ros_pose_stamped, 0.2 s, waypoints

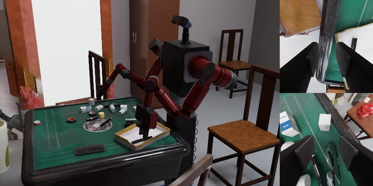R 484 -414 89, 49 -26 -83, -48 -88 -1, 43. L 419 353 123, 14 2 -99, 16 -99 1, 30. Camera 899 1615 850, -32 -88 -34, -94 34 0
right_pose: {position: {x: 0.4841, y: -0.4145, z: 0.0885}, orientation: {x: 0.926, y: -0.239, z: 0.284, w: 0.069}}
right_gripper: {position: 0.0434}
left_pose: {position: {x: 0.4192, y: 0.3533, z: 0.1227}, orientation: {x: -0.994, y: -0.082, z: -0.069, w: 0.003}}
left_gripper: {position: 0.0298}

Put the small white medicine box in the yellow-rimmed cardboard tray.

right_pose: {position: {x: 0.5174, y: -0.4106, z: 0.0835}, orientation: {x: 0.916, y: -0.303, z: 0.248, w: 0.083}}
right_gripper: {position: 0.0435}
left_pose: {position: {x: 0.4235, y: 0.3709, z: 0.1247}, orientation: {x: -0.994, y: -0.086, z: -0.068, w: 0.003}}
left_gripper: {position: 0.0299}
